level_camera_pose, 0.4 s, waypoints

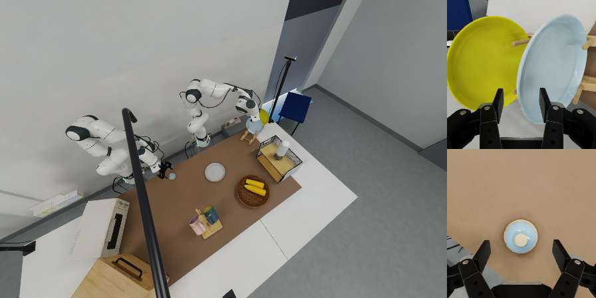R -502 1230 532, 34 93 -11, -33 1 -94, 87. L 299 1048 1029, 32 85 42, -51 53 -67, 47. Camera 1283, -2 84 54, 100 2 0
R374807383534593489467501406087 L575762507532585542449553433047

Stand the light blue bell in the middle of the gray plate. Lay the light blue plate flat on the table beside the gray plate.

R375817383534594490467502406087 L577767509531585542448553432046
